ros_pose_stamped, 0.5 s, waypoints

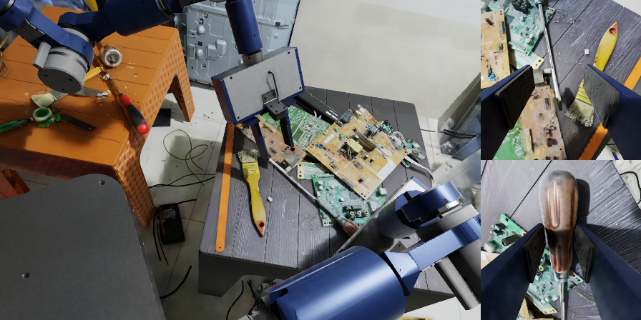R 604 -105 24, 30 8 -95, -91 -28 -31, 31. L 522 116 80, 14 -54 -83, -99 -12 -8, 51. Camera 272 -160 567, 29 47 -84, 90 -42 8
right_pose: {position: {x: 0.6037, y: -0.1052, z: 0.0242}, orientation: {x: -0.794, y: 0.587, z: -0.098, w: 0.125}}
right_gripper: {position: 0.0305}
left_pose: {position: {x: 0.5217, y: 0.1158, z: 0.0798}, orientation: {x: 0.709, y: -0.643, z: 0.241, w: 0.161}}
left_gripper: {position: 0.0513}

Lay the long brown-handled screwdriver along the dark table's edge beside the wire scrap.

right_pose: {position: {x: 0.6037, y: -0.1052, z: 0.0242}, orientation: {x: -0.793, y: 0.587, z: -0.099, w: 0.126}}
right_gripper: {position: 0.0000}
left_pose: {position: {x: 0.5854, y: 0.0996, z: 0.0838}, orientation: {x: 0.844, y: -0.386, z: 0.360, w: 0.090}}
left_gripper: {position: 0.0507}
